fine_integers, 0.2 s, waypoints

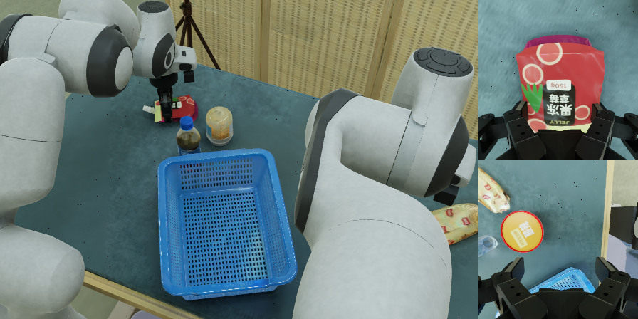R 335 -252 319, 1 1 -100, -100 2 -1, 85. L 664 369 17, 0 0 -100, -86 -51 0, 68. Camera -225 -236 1062, 59 26 -77, 40 -91 0
33477,-25189,31910,-21942,22307,-51,8495,66400,36930,1662,-27311,15521,1,6763

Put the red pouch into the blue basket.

33477,-25189,31910,-21942,22308,-51,8495,66440,36830,3213,-27233,15565,8,2736
